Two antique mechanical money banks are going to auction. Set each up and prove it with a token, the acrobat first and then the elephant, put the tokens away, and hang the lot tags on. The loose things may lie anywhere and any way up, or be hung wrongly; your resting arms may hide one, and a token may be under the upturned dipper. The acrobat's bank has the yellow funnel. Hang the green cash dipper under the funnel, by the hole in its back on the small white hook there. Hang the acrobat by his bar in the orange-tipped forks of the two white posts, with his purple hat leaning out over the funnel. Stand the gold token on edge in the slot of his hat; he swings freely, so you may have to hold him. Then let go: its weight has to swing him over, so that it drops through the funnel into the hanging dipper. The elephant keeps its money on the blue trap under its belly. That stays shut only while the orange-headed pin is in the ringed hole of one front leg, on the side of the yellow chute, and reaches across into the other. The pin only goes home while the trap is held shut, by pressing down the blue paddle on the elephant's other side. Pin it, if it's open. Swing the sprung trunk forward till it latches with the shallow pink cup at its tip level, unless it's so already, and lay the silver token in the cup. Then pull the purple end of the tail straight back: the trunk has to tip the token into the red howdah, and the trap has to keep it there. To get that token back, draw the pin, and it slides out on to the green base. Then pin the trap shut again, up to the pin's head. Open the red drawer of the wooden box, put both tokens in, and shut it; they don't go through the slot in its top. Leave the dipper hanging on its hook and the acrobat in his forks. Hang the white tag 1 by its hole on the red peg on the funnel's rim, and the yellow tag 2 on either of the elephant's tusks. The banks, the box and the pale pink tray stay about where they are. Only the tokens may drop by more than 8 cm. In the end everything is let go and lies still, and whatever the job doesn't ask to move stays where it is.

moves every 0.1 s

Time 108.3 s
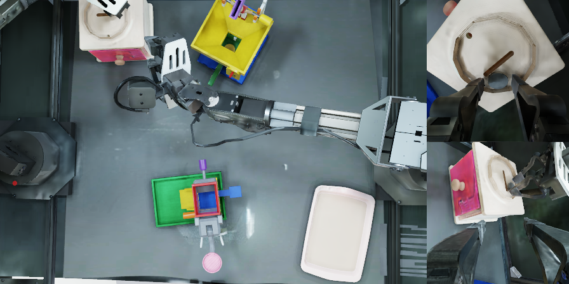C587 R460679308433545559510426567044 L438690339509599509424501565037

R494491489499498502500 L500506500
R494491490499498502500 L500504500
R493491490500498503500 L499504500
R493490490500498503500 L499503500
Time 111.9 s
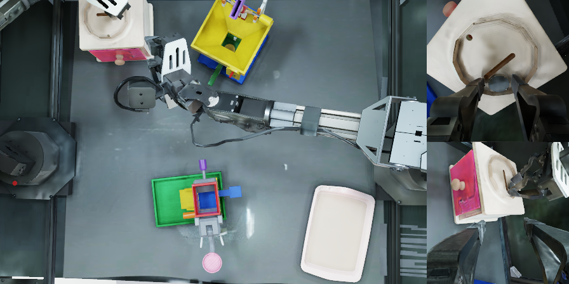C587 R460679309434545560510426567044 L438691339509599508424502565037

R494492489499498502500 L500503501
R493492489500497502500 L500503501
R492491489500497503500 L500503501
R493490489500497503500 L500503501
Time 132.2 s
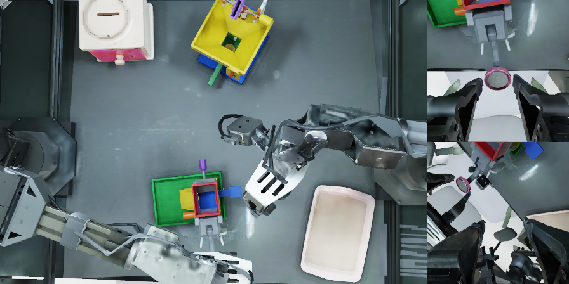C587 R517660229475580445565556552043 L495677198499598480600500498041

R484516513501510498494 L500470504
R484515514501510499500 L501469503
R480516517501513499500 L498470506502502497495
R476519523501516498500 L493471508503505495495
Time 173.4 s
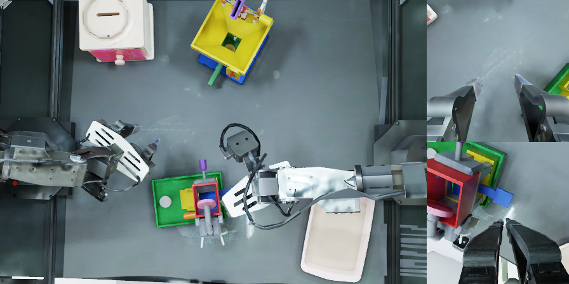C587 R511688231475596485585529543000 L457694265529590534579498438045

R491484501499501505500 L478507533498482504500
R491484501499501505500 L480507529498485503500
R491484501499501505500 L480507531498484503500
R491484501499501505500 L479507532498483503500
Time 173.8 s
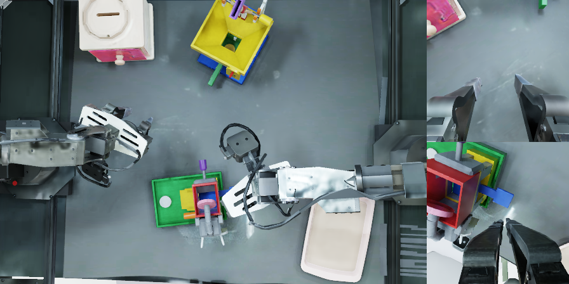C587 R511688231475596485585529543000 L452694277521591537589498455045

R491484501499502505500 L481506528498485503500
R490484501499501506500 L480507529498484504500
R490484501499501506500 L480507531498483504500
R491484501499502505500 L484505528498485503500
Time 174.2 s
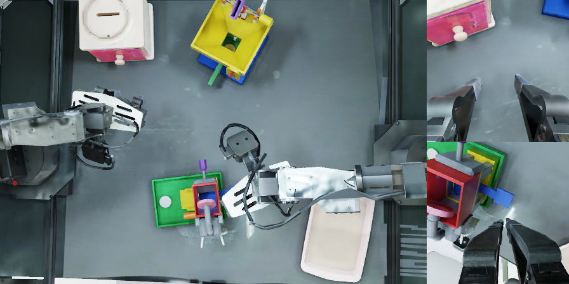C587 R511688231475596485585529543000 L446695288511592538596500473045

R491485501499501505500 L485504528498485502500
R491484501499501505500 L486504527498485502500
R491484501499501505500 L486504526498486502500
R491484501499501505500 L490503517499490501500
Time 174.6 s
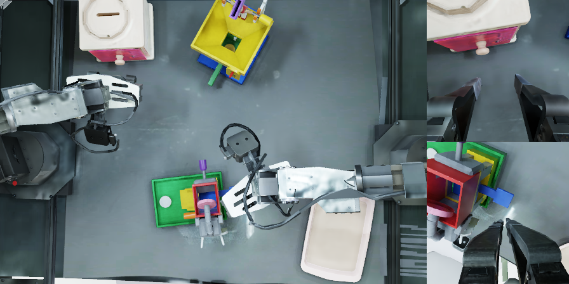C587 R511688231475596485585529543000 L442696297504592538599501488045

R491484501499501505500 L492503514499492501500
R491484501499502505500 L494502512499493501500
R490484501499502505500 L493503512499492501500
R490484501499501505500 L493503510499493501500
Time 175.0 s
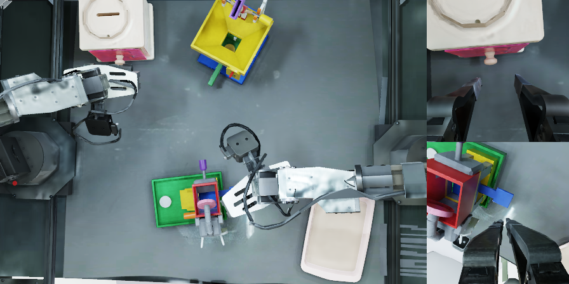C587 R511688231475596485585529543000 L439696302500593538600501497045

R490484501499501505500 L495503508499494501500
R490484501499502506500 L495502507499495501500
R491485501499502506500 L495502506499495501500
R491485501499501505500 L495502506498495501500
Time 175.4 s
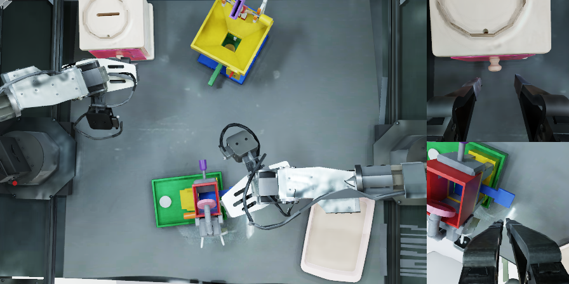C587 R510687231474596485585530543000 L438696305498593538600501501045

R492485501499501505500 L496503505499496501500
R492486501499501505500 L497503502499497501500
R492486501499501505500 L499503500
R492485501499502505500 L499502499
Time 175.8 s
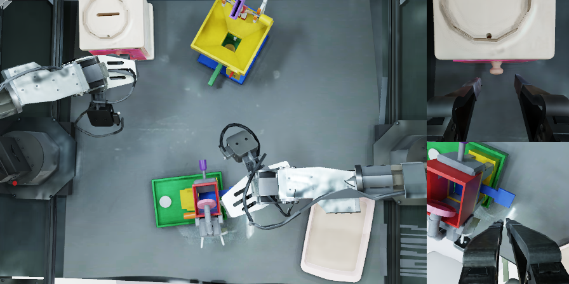C587 R510687231474595485585530543000 L437696307497593537600502504045

R492486501499501505500 L499502498
R492486501499501505500 L498502499
R492485501499501505500 L499502499
R492485501499501505500 L499502499
R492485501499501505500 L499502499
R492485501499501505500 L499502499
R493486501499501504500 L499502498
R493488501499501504500
R495491501
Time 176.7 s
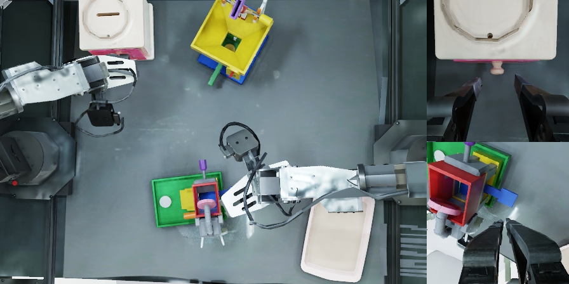C587 R509685231472595485585532542000 L437697307496593537600502505045

R496493500
R496493500
R496494500
R496494500
R497494500
R497494500
R497495500
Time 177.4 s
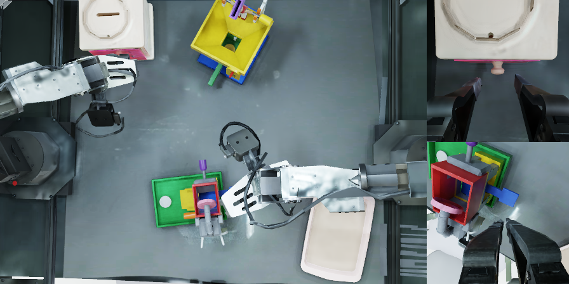C587 R509685231471595485585532542000 L437697307496593536600502506045

R497496500
R497496500
R497496500
R498497500
hold
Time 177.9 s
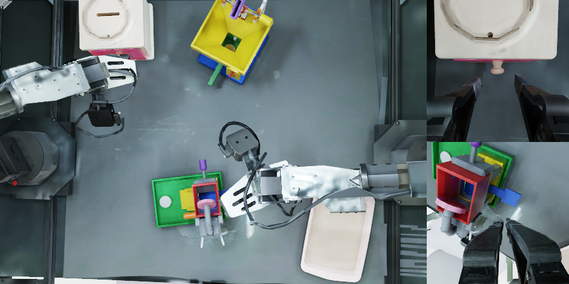C587 R509684231470594485584534542000 L437697306496593536600502505045

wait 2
L499508503
L499515506
L498516506
L496516506
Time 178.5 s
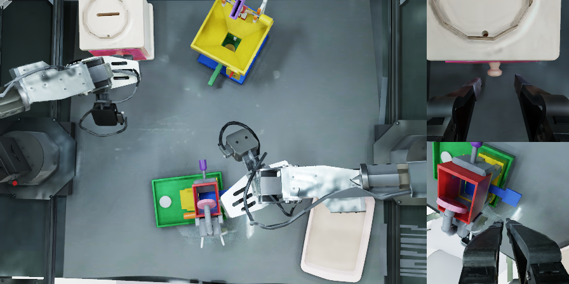C587 R508684231470594485584534542000 L438701307497593536600502505045

L495513507
L495512506
L495508504
L495507504
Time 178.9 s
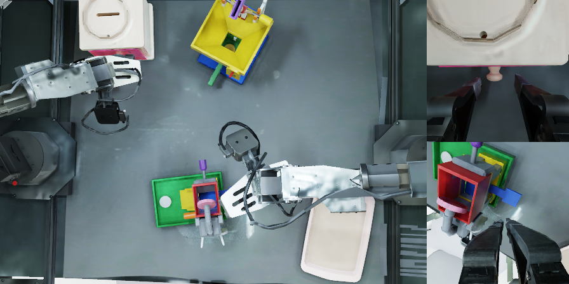C587 R508684231470594485584534542000 L438704309497593536600502505045

L495508504
L495510505
L495510504
L494507503
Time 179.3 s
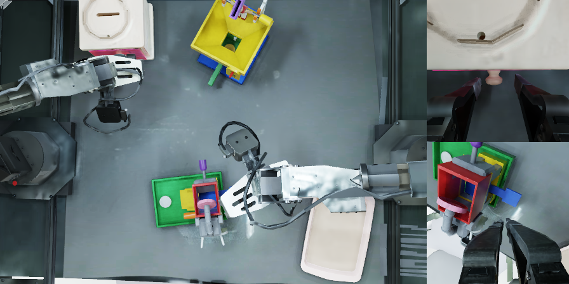C587 R508684231470594485584534542000 L438706309497593536600502505045

L494504503
L495503502
L495502501
L495501501
L495501501
L495501501
L495501501
L495501501
L495501501
L495501501
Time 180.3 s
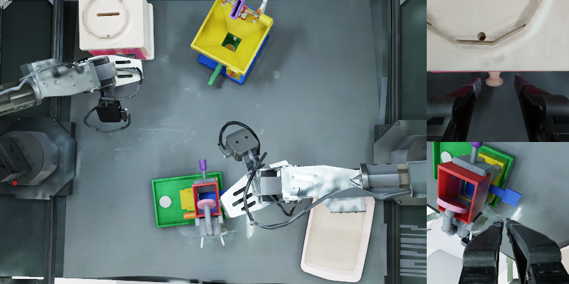C587 R508684231470594485584534542000 L438707310496593536600502505045

L495501501
L497500501
hold
hold
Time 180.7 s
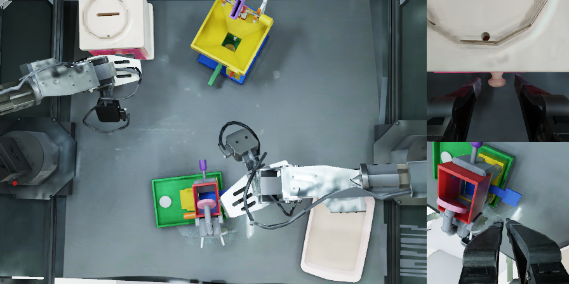C587 R508684231470594485584534542000 L437707310496593536600503505045

L499500501500500499460
L499500501500500499460
L499499501500500500468
L500500500500500500480
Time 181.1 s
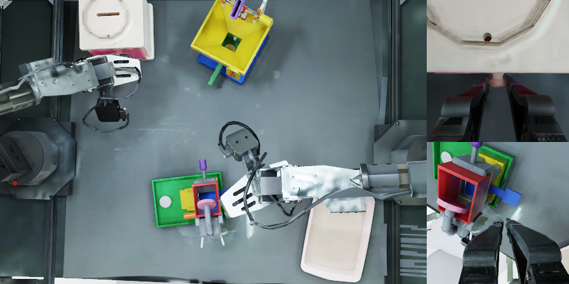C587 R508684231470594485584534542000 L437707310496593536600502505021

L500500500500500500480
L500499501500500500480
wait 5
L501499488
L502500476
L502500465
L503500463
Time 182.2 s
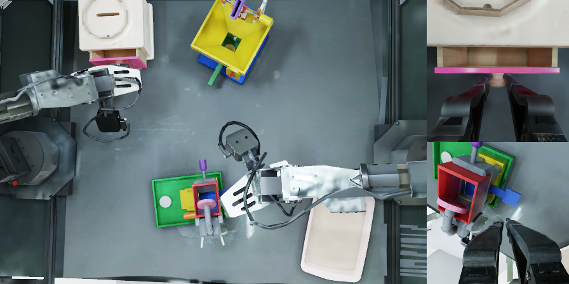C587 R508684231470594485584534542000 L437707303496593536600502506021

L502500474
L502499477
L501500477
L501500476
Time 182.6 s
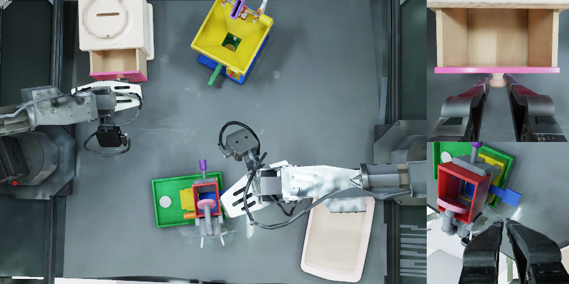C587 R508684231470594485584534542000 L438707295496593536600502506021

L501500483
L501500486
L501500487
L501500486
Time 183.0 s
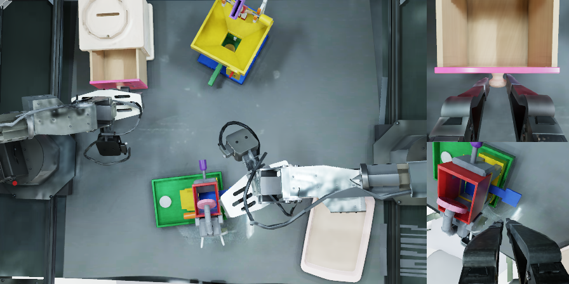C587 R508684231470594485584534542000 L438707291496593536600502506021

L502500487
L501500488
L501500488
L501500489
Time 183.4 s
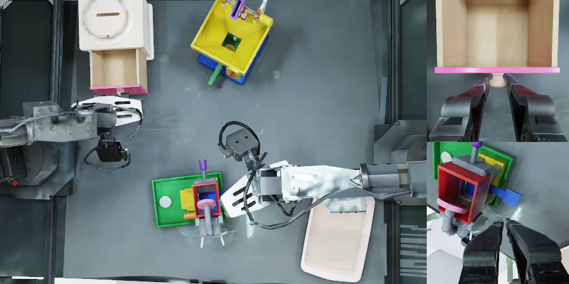C587 R508684231470594485584534542000 L438707287496593536600502506021

L501501491
L501501494
L500501496
L500500497
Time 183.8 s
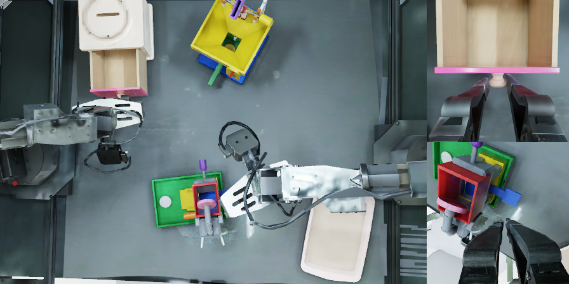C587 R508684231470594485584534542000 L438707286496593536600502506021

L500500497
L500500497
L501501498
L501500498
L500501498
L501500498
L501500498
L501500498
L501500498
L501500498
L501500499500500500520
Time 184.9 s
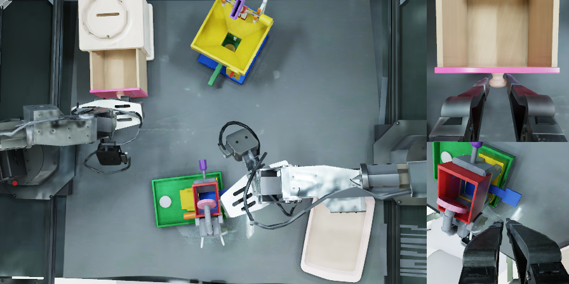C587 R508684231470594485584534542000 L438707286496593536600502506022

L500500501500500500520
L499500501500500500517
hold
L499501502
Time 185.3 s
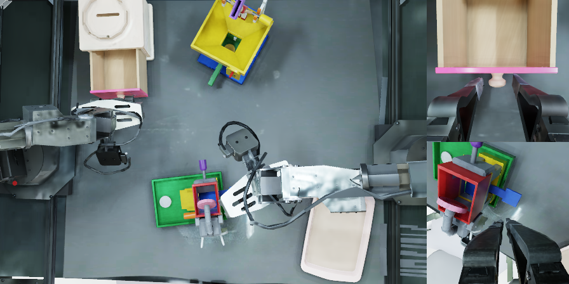C587 R508684231470594485584534542000 L438707286497593536600501506039

L498501501
L499501501
L499501501
L498501501
L498501501
L498501501
L498501501
L498502501
L498502501
L498502501
L499486496
L499469491
L505466482499507502512
L512473474497514502512
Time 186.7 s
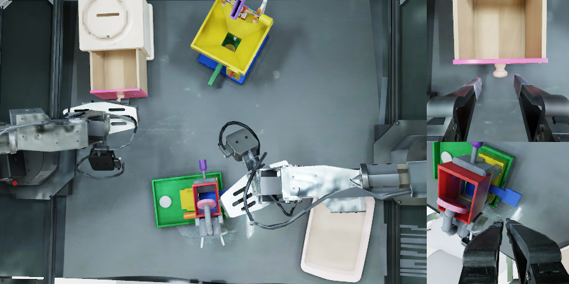C587 R508684231470594485584534542000 L437699282496593536600504502047

L516487469496519502507
L517496468496520502500
L518500468496521503500
L518502469495522503500
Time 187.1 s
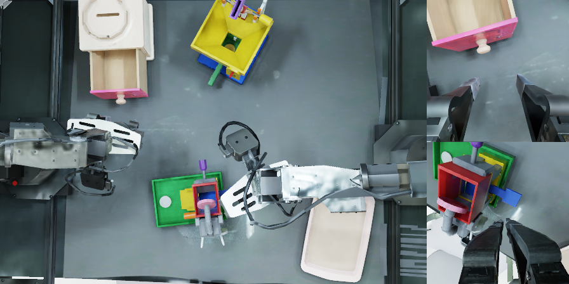C587 R508684231470594485584534542000 L442697271501595532597507476050

L518503469495522503500
L518503469495522503500
L518503468495522503500
L518503468495522503500
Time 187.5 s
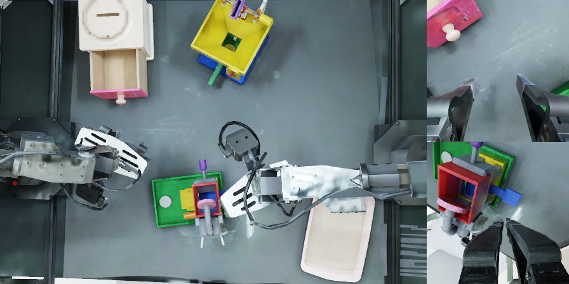C587 R508684231470594485584534542000 L447699260504597525586509450050

L518503467495522503500
L519503467495522503500
L518503467495522503500
L518503468495522503500
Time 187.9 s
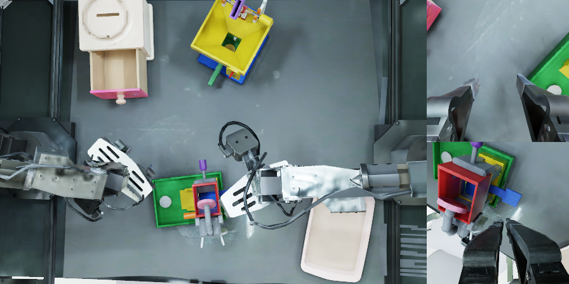C587 R508684231470594485584534542000 L452700249505598519569510428050

L519501467495522503500
L520499466495521503500
L520498466495521503500
L519498466495522503500
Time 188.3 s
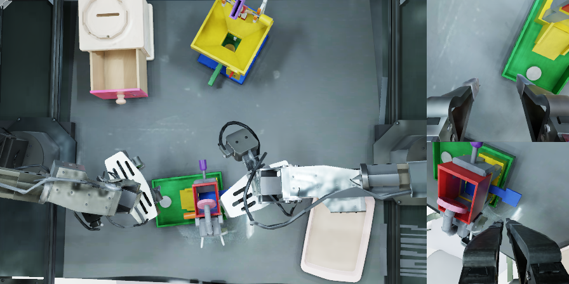C587 R508684231470594485584534542000 L457701238505599512547508412050

L520497466495522503500
L519498468495520503500
L514498477496513502500
L512498480497511502500
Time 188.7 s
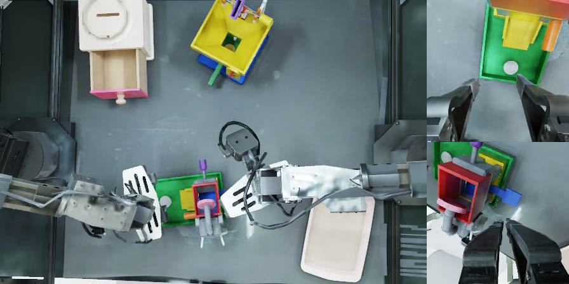C587 R508684231470594485584534542000 L462700229503600506526505404050

L511497482497511501500
L511497481497512501500
L510497484498510501500
L507498490498506501500
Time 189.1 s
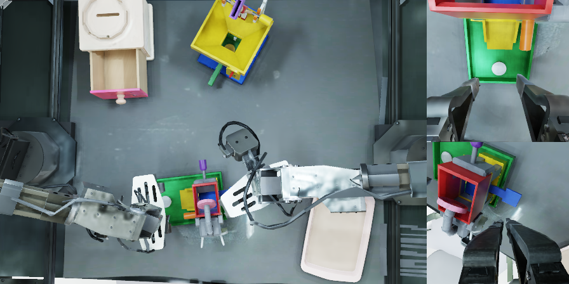C587 R508684231470594485584534542000 L465700224502600504514503401050

L504500495
L501503498
L500504499
L498506500
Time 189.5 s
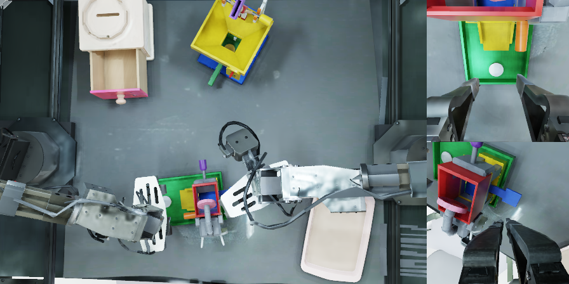C587 R508684231470594485584534542000 L465701223502600503513502401050

L496508501
L495508501
L496506501
L498503500
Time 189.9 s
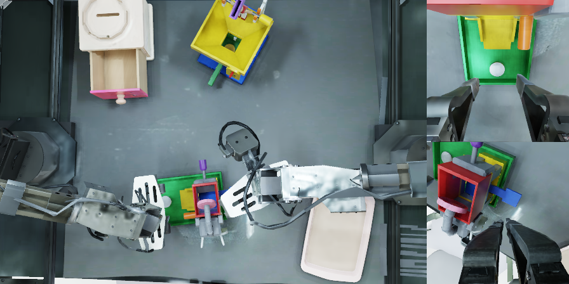C587 R508684231470594485584534542000 L464703224502600502513502401050

L499502500
hold
hold
hold
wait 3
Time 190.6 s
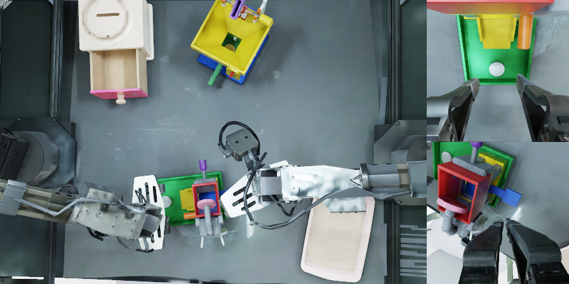C587 R508684231470594485584534542000 L464703224502600502512502401050

hold
L500511501
L499521500
L500520500
L500517501
